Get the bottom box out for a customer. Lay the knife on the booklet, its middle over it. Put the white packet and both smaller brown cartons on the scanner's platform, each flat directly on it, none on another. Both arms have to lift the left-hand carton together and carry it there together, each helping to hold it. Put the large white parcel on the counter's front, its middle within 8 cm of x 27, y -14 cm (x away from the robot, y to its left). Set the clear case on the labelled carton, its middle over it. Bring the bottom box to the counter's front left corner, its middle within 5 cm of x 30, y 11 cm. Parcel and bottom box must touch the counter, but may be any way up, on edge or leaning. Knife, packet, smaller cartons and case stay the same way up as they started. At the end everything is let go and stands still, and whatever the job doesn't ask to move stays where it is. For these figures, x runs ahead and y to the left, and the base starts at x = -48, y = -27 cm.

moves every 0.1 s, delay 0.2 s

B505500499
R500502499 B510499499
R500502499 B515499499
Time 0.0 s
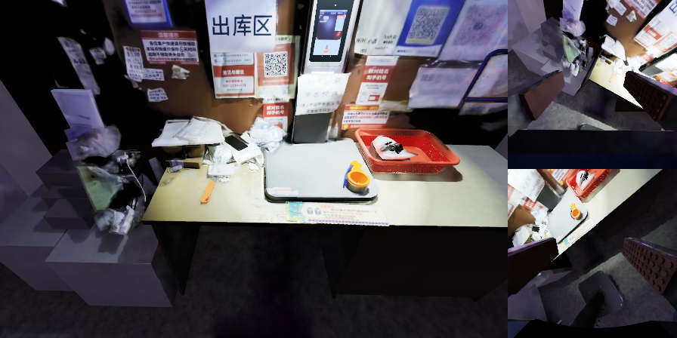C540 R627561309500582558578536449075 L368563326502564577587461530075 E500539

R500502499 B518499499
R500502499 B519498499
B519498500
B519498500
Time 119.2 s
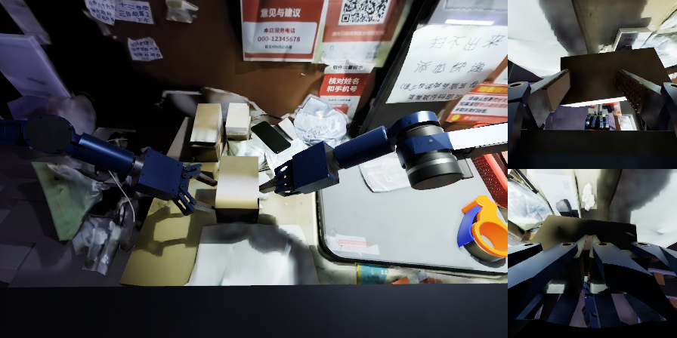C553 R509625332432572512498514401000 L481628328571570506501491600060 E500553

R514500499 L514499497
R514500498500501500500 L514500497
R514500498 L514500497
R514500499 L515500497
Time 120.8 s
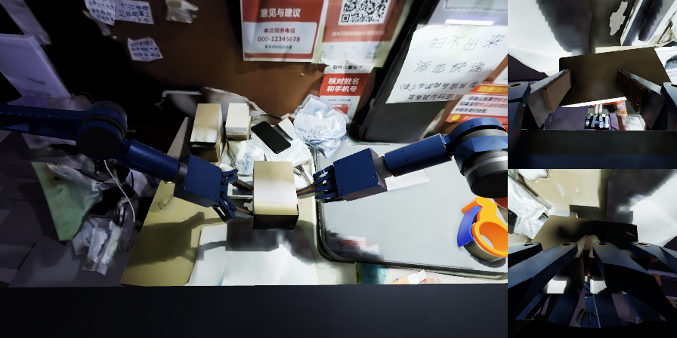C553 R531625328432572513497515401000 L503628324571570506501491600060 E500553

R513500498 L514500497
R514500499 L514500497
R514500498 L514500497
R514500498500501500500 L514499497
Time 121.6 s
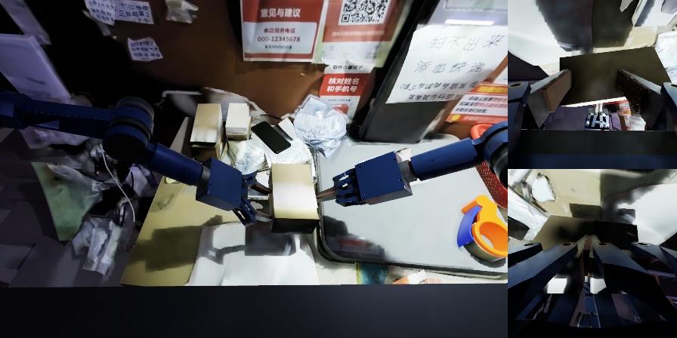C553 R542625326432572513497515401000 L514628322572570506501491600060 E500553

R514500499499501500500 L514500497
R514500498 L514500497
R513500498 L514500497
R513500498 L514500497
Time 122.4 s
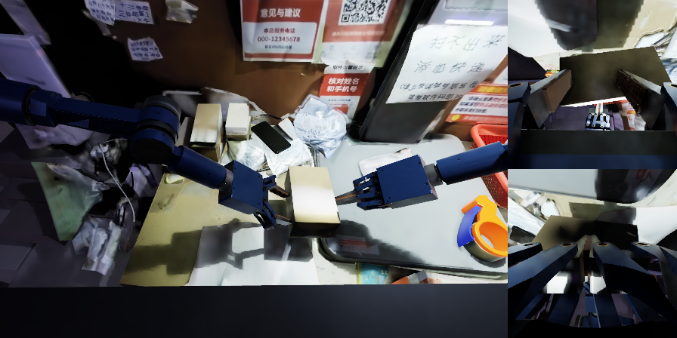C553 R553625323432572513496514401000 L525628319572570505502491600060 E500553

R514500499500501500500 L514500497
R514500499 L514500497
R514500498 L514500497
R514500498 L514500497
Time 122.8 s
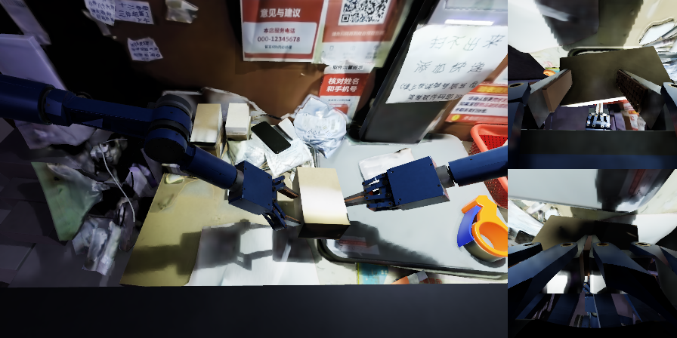C553 R559625322432572513496514401000 L530628318572570504503491600060 E500553

R514500499 L514500497
R510500500 L511500498
R510500499 L511500498
R512500498500501500500 L513500497
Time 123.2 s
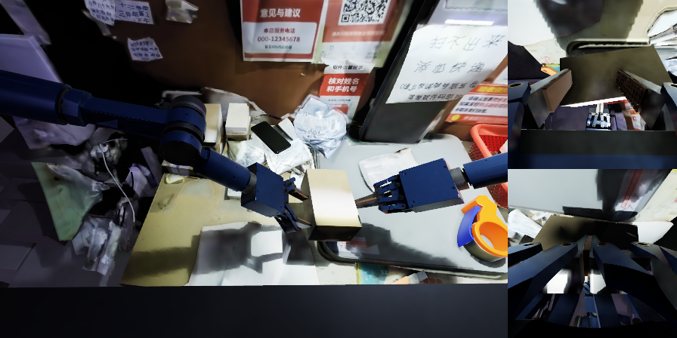C553 R564625321432572513496514401000 L536627317572570504503491600060 E500553

R514500499 L514500497
R514500498 L514500497
R514500498 L514500496
R514500498 L514500497
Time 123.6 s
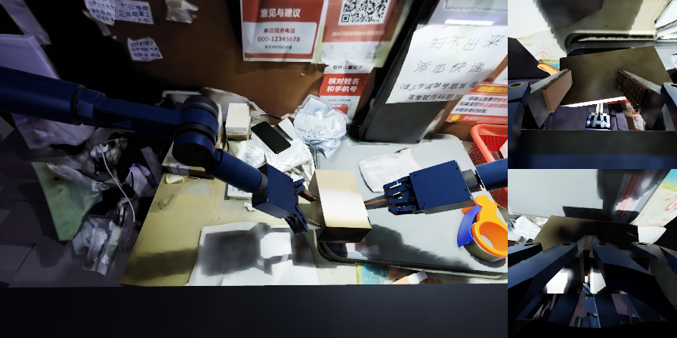C553 R569625320432572514495514401000 L541627317572570504503491600060 E500553

R513500498 L513500497
R510500499 L510500497
R510500499 L510500498
R512499498 L513501498
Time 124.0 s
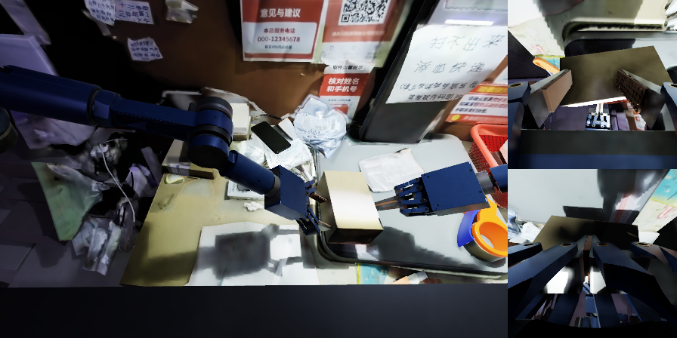C553 R575625320432572514495514401000 L547627316572570504503491600060 E500553

R514500498 L514501497
R514500499 L514500496500501500500
R514500498 L514500496
R514500498500501500500 L514500497
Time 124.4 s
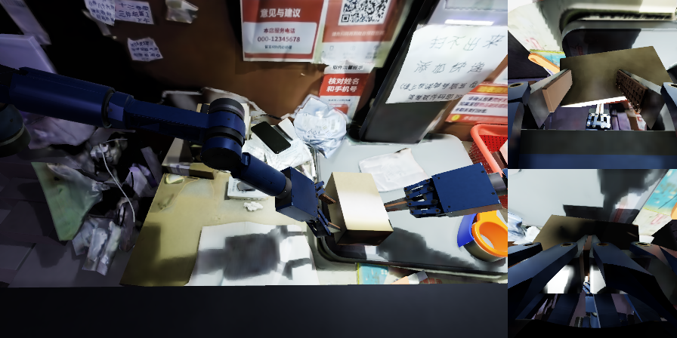C553 R581625319432572514495515401000 L552628315572570504504491600060 E500553

R513500498 L514500497
R510500498 L510500498
R510500499 L510500498
R512500498 L513500498
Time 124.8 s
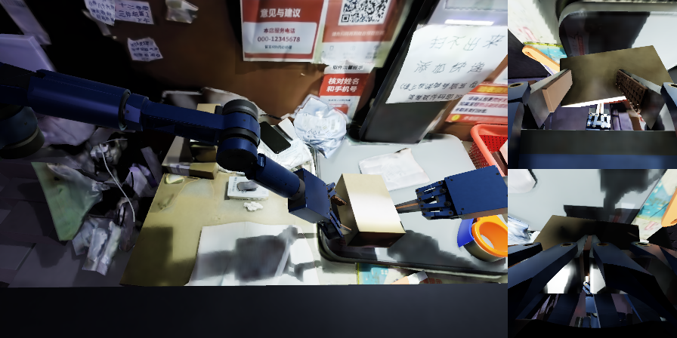C553 R586625318432572515494515401000 L558628314572570503504491599060 E500553

R513500498 L514500497
R514500498 L513500497
R514500498 L513501496
R513500498 L514501496500501500500
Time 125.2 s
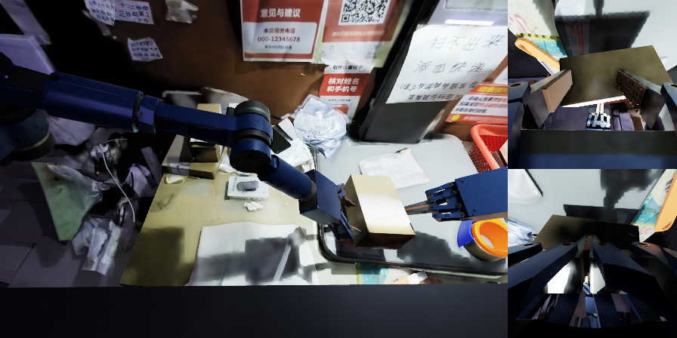C553 R592625317432572515494515401000 L563627313572570503504491599060 E500553

R513499498 L514500497
R510499499 L510500498
R510501499500501500500 L510501498
R512502498 L513502497
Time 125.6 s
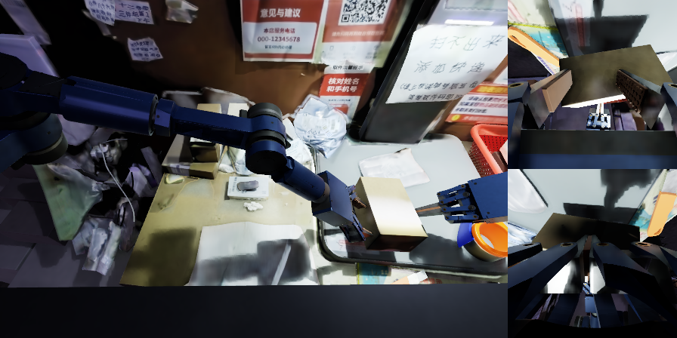C553 R597625316432572515494515401000 L569628312572570503505491599060 E500553

R513502497 L514502497
R513502498 L513503497
R512502498 L512503497
R511504498 L512504497
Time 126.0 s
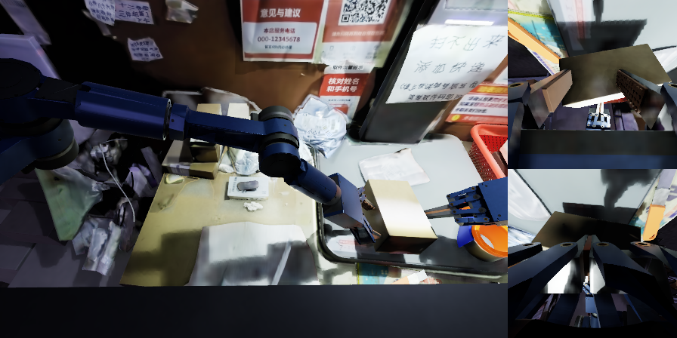C553 R603626315433572515494515401000 L574628311572570503505491599060 E500553

R510505498 L511505497
R509505498 L510505497
R508505499 L509505498
R507504499 L508505498
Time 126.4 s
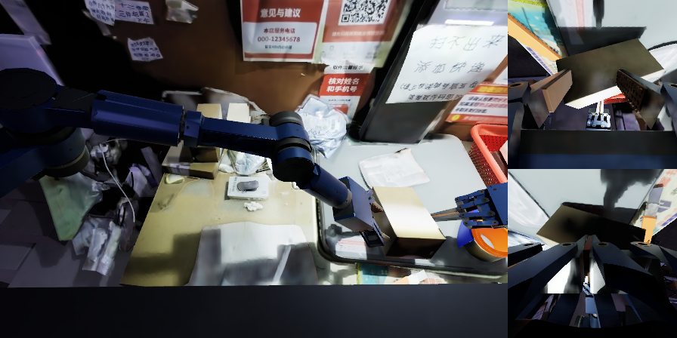C553 R608628314433572515494515401000 L579630310572570503505491599060 E500553

R506503499 L507505498
R506503499 L506504498
R505503499 L505503499
R504503499 L505504499
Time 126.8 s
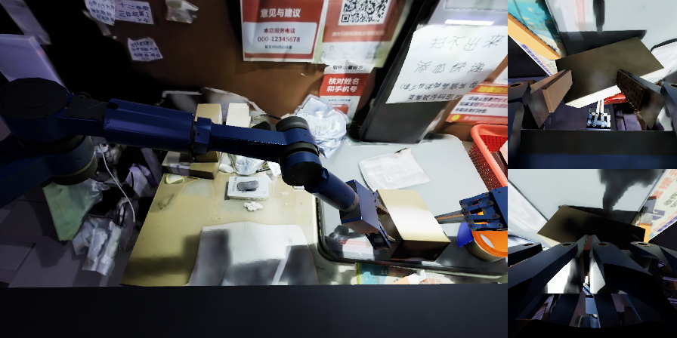C553 R611629313433573515494515401000 L582632309572570503505490599060 E500553

R503503500 L504504499
R503503500 L504503499
R503503500 L504503499
R503502499 L503503499
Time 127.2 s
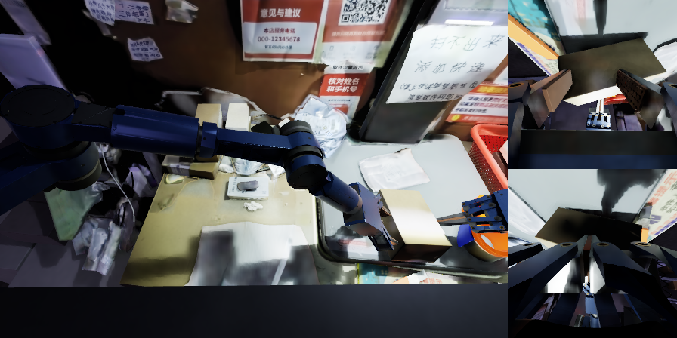C553 R613631313433573515494514401000 L584633309572570503505490599060 E500553

R502502499 L503502499
R501502500 L503502499
R502501500 L502502500
R502501500 L502502500
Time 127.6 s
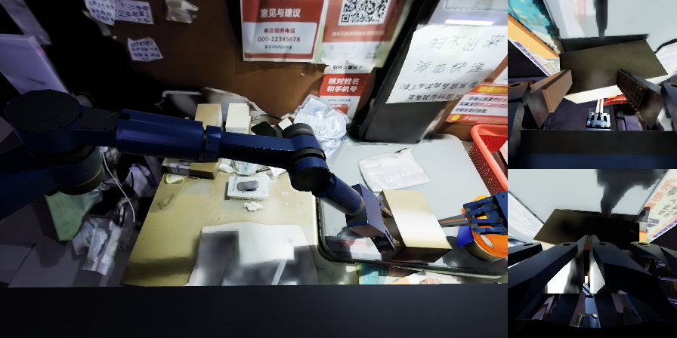C553 R614632312433573515494514401000 L586634309572570503505491599060 E500553

L502502500
R501501500 L502501499
R501501501 L502501499
R501501501 L502502500
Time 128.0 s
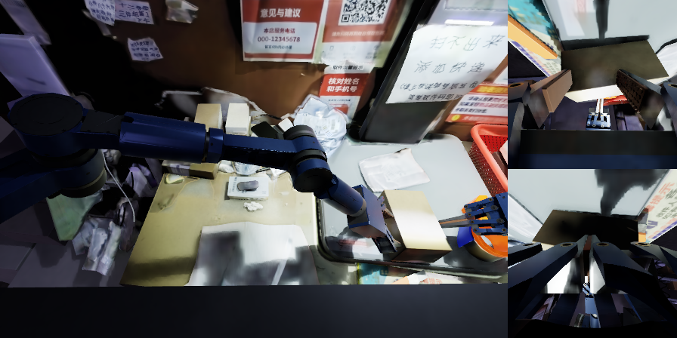C553 R615633312433573515494514401000 L587635309572570503505490599060 E500553

R501501500 L501502500
R502501500 L501502500
R502501500 L502502500
R501501500 L502501499
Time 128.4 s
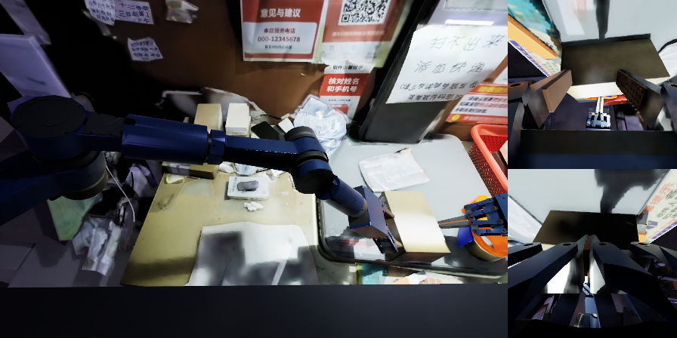C553 R615633312432572515494514401000 L587635309572570503505490599060 E500553

R501501500 L502501499
L502501500
hold
hold
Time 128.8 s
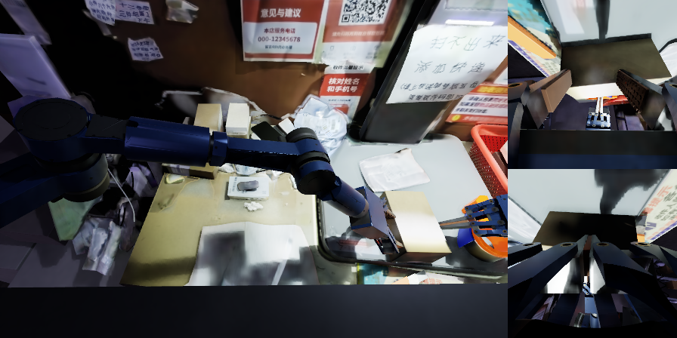C553 R616634312432572515494514401000 L588636308572570503506490599061 E500553

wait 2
R503501500 L497501500
R505500500 L494501501
R505500500 L495500501
R504500500 L497499501
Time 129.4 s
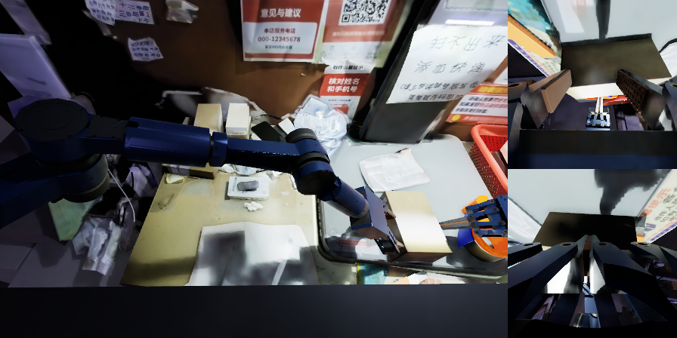C553 R616634311432572514494514401000 L588636308572569503505490599061 E500553

R502499500 L498499500
R501498500 L498498500
R502493500 L498493501
R504488500 L497488501
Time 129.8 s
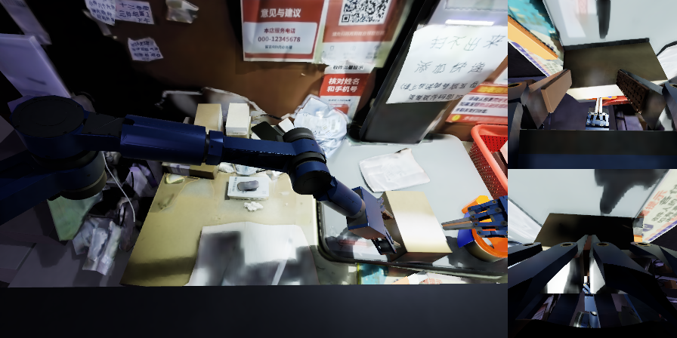C553 R617633311432572514494514401000 L586635308572569503505491599061 E500553

R504486500 L497487501
R504487500 L497487501
R502493501 L498492501
R502492501 L498492501
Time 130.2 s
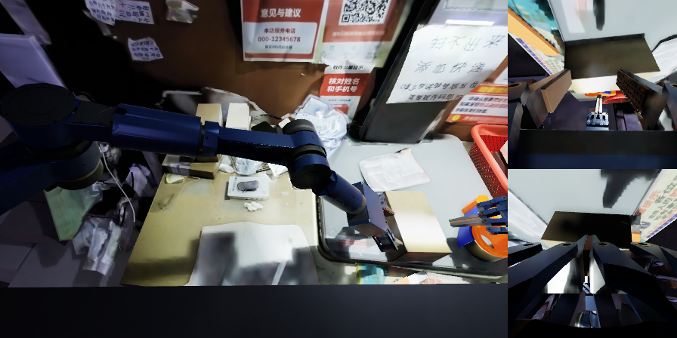C553 R619629311432572514494514401000 L585631308572569503505491599061 E500553

R503488500 L497488501
R504487501 L497487502
R504487501 L497487501
R502492500 L498492501
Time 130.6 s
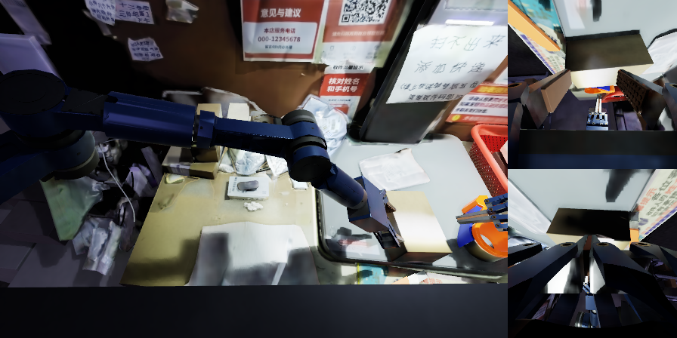C553 R620625311432572514494514401000 L584627308572569503505491599061 E500553

L499498501
hold
hold
hold
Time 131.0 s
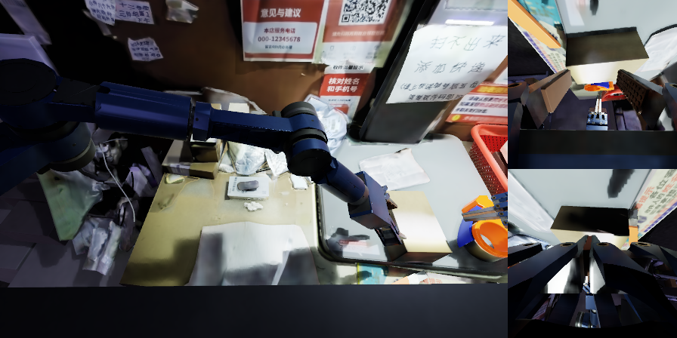C553 R621621311432572514494514401000 L583623309572569503505490599061 E500553

L498500503
L491499512
L482497522499500501500
L473496531498500503500
L465494539498500503500
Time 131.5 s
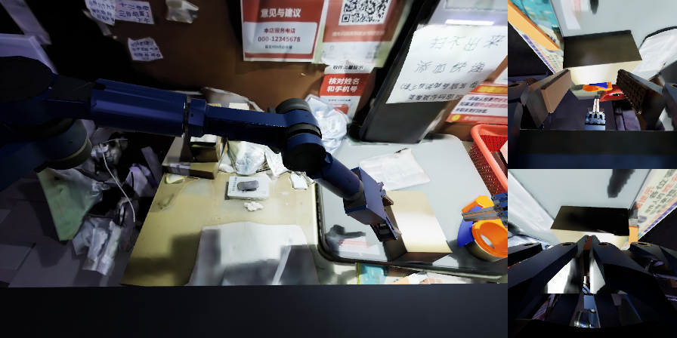C553 R621621311432572514494514401000 L581623312572570503506491599061 E500553

L458492542497500502500
L451489544497500501500
L447486543496500500500
L443483541496501499500
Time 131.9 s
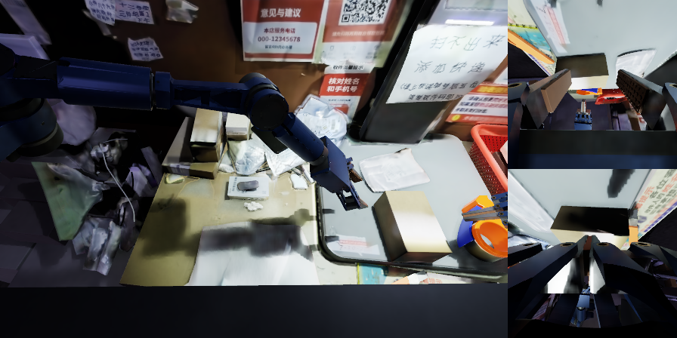C553 R621621311432572514494514401000 L567620326569572500507494600061 E500553

L441480538496501498500
L441477533496501496500
L444474528496502495500
L446472525497501494500
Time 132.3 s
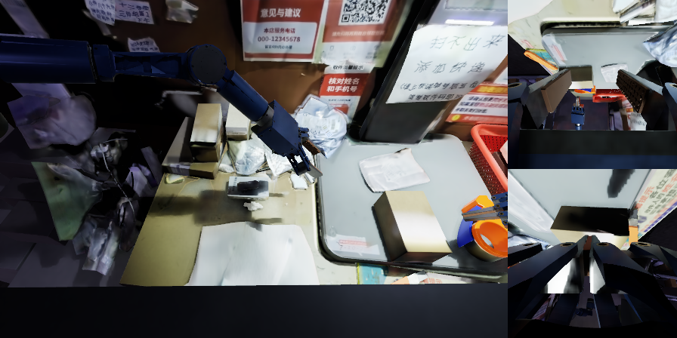C553 R621621311432572514494514401000 L540612343571571493511499599061 E500553

L450471520498501492500
L455473516499501492500
L462475514500500493500
L469479510500500494500
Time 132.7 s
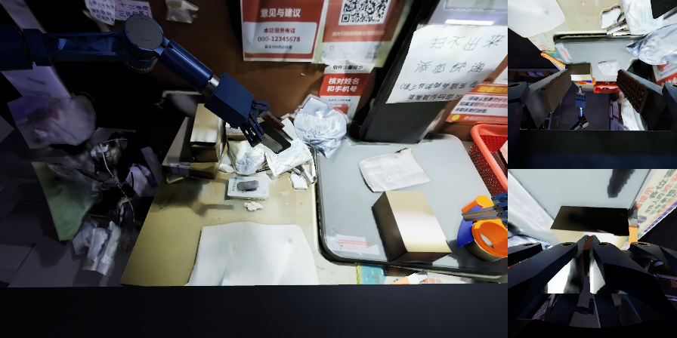C553 R621621311432572514494514401000 L518599352577562487515502599061 E500553

L477484507500500495500
L486491505
L495497502
hold
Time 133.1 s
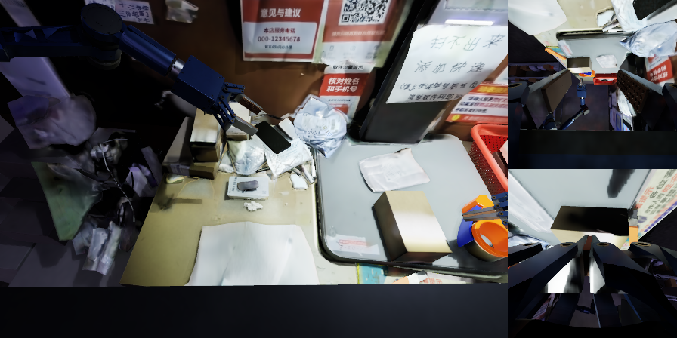C553 R621621311432572514494514401000 L506591355582556487516500599061 E500553

hold
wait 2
L488511513501498500500
L454538544504494503500
L412568569506489507500
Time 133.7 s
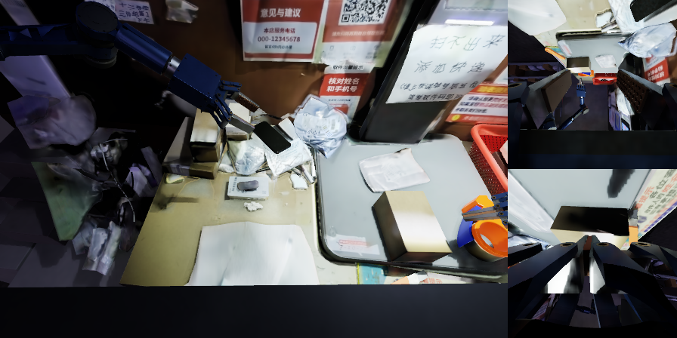C553 R621621311432572514494514401000 L504592356582556487515500599061 E500553

L383585570506488510500
L381581551505490512500
L415555527503493509500
L465522508500497503500
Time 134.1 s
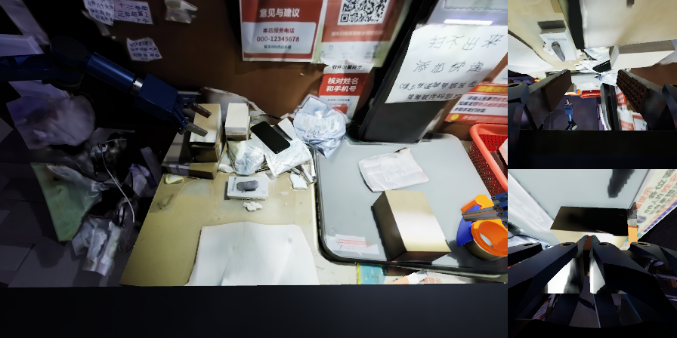C553 R621621311432572514494514401000 L466620382576565504502491600061 E500553

L494504501
hold
hold
hold
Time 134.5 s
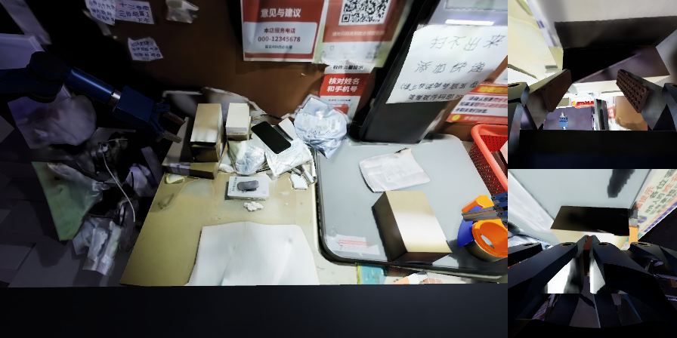C553 R621621311432572514494514401000 L450630387572569508498490599061 E500553

R496501502
R486502508500497502500
R472502514501493505500
R457500519501489506500
R446498523501486506500
R437494527503483506500
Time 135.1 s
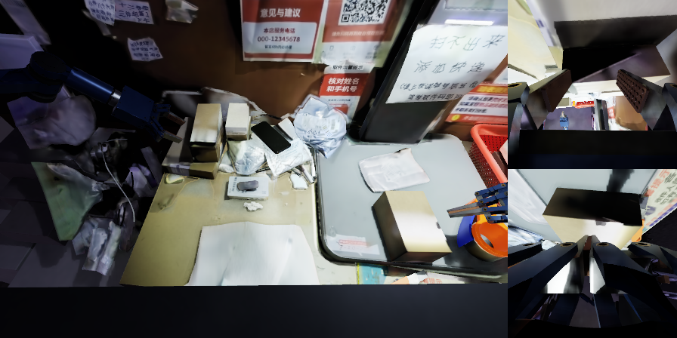C553 R612622315428569509501514401000 L450630387572569508499490599061 E500553

R431490526504481505500
R427485524506480503500
R426481520507479501500
R428478516508480499500
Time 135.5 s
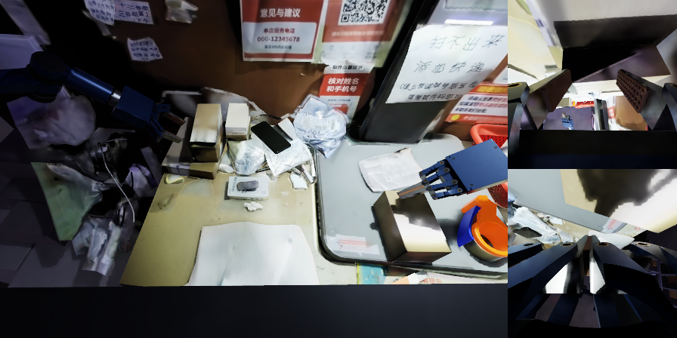C553 R585619325423563493524518405000 L450630387572569508499490599061 E500553

R433477512509482498500
R441478507509484498500
R452481503508487497500
R464486501506491497500
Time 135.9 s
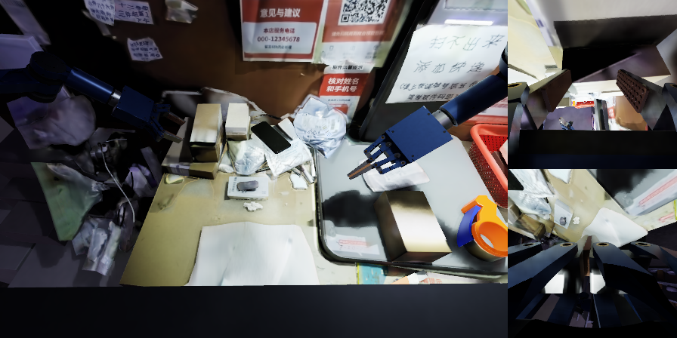C553 R556610332428567480549528417000 L450630387572569508498490599061 E500553

R478492500504494499500
R492497499502497500500
hold
hold
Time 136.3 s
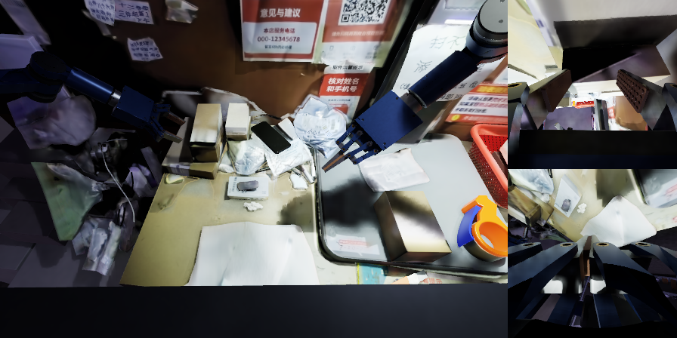C553 R543605332433570477559532426000 L450630387572569508498490599061 E500553

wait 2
R498501504500501499500
R493504515499504498500
R487509527498507497500
R480513537498509495500
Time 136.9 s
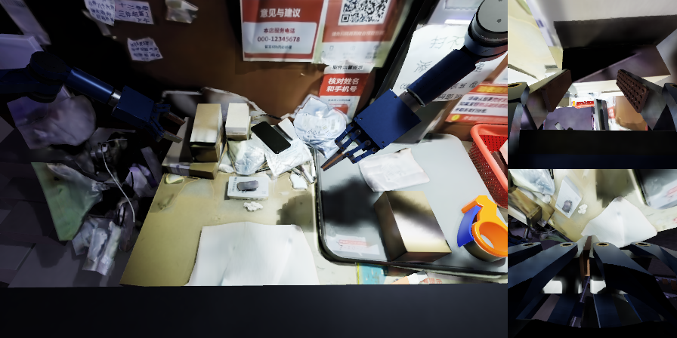C553 R543605333433571477559532426000 L450630387572569508499490599061 E500553

R471516545497511494500
R463519549497513495500
R457520550498514495500
R451521548497515495500
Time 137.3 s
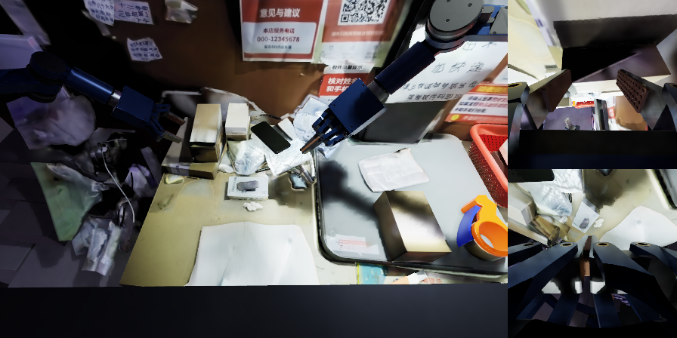C553 R534610350435575485549525416000 L450630387572569508498490599061 E500553

R445520544497516497500
R442520538498515498500
R443518530498514499500
R445516523498513499500
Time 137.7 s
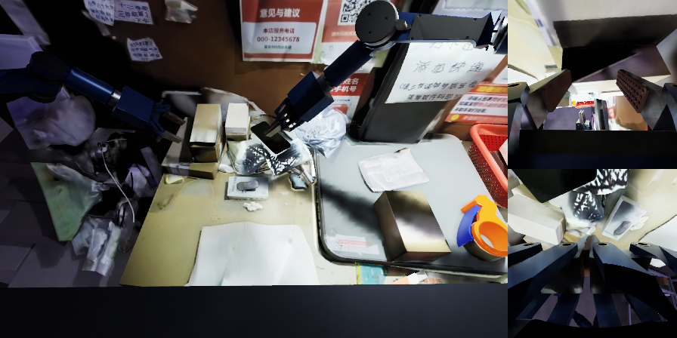C553 R510619375438579500524519405000 L450630387572569508498490599061 E500553

R451514516498511500500
R458511510499509501500
R468508505499506501500
R481505502500503500500
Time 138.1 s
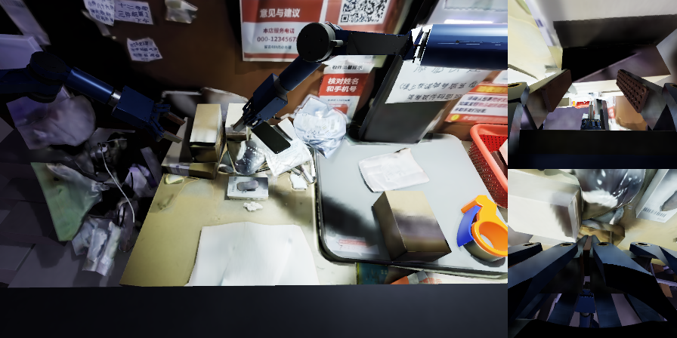C553 R489625385439579510505516401000 L450630387572569508498490599061 E500553

R493502500
hold
hold
hold
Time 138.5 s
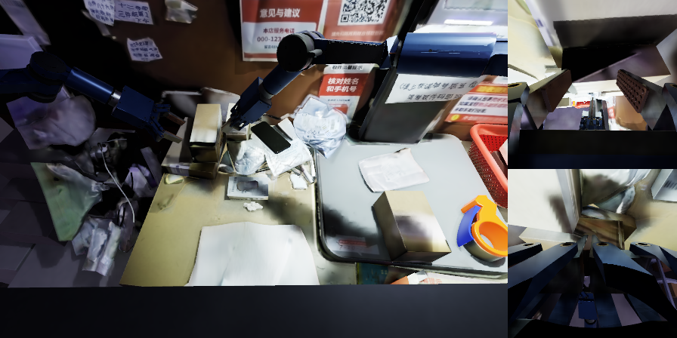C553 R482626386440579512501516401000 L450630387572569508498490599061 E500553

hold
R499504500 L502503500
R499508500 L503507500
R499508500 L503507499
R499508500 L503506499
R499508500 L503506500
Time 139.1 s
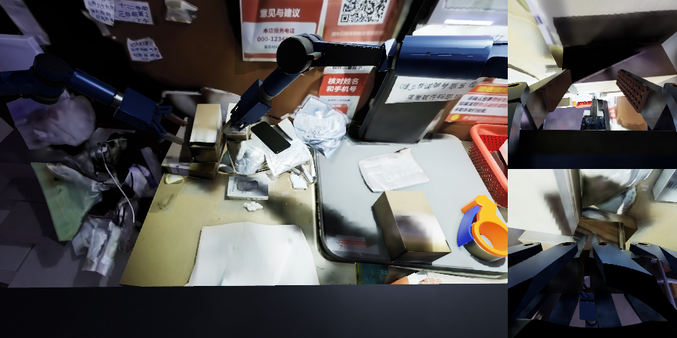C553 R481628387440579513500516401000 L451631386572569507499490600061 E500553

R499507500 L502506500
R498510500 L503509500
R497513500 L504511500
R498508499 L503507499
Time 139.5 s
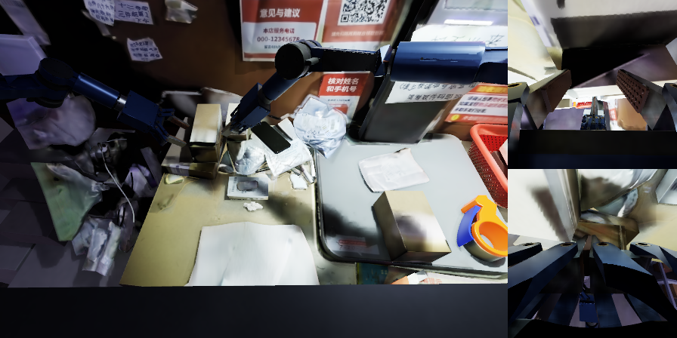C553 R481631387440579513500516401000 L452633386572569507499490600061 E500553

R498504499 L502504499
R498503500 L502503500
R498503499 L503502500
R498502500 L503501500
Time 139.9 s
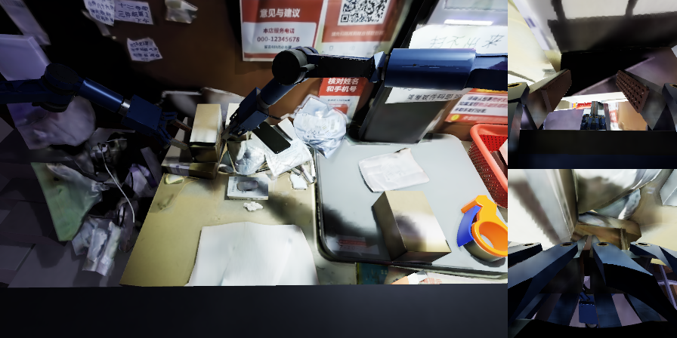C553 R480634387440579513500516401000 L454637386572569507499490600061 E500553

R497501500 L505501500
R496500500 L507501500
R496500500 L508500499
R496501500 L507500499
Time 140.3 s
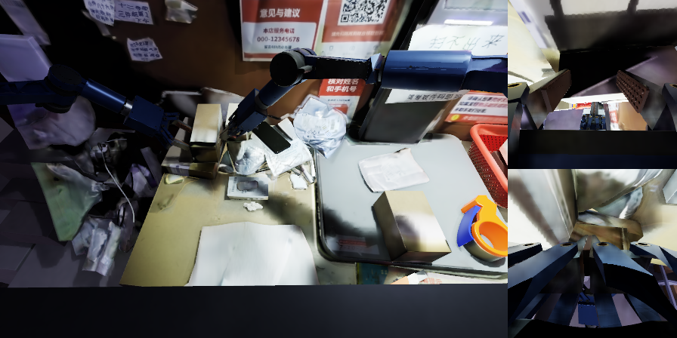C553 R479635387440579513500516401000 L455637386572569507499490600061 E500553

R497501493 L504500494
R499500487 L501500488
R500500486 L500500486
R500500488 L500500488
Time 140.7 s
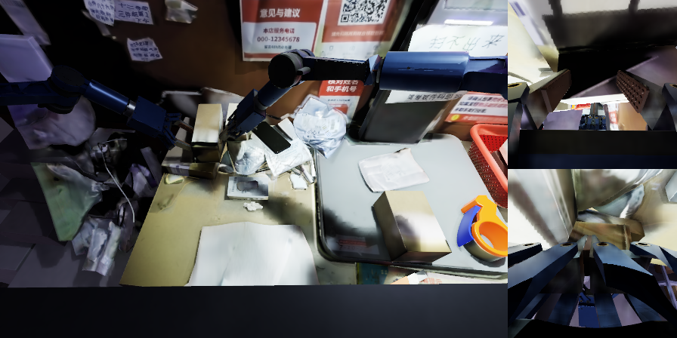C553 R479635386440579513499516401000 L457638385572569508498490599061 E500553

R500500488 L500500488
R500500487 L500500487
R500500486 L500500486
R500501488 L500501488
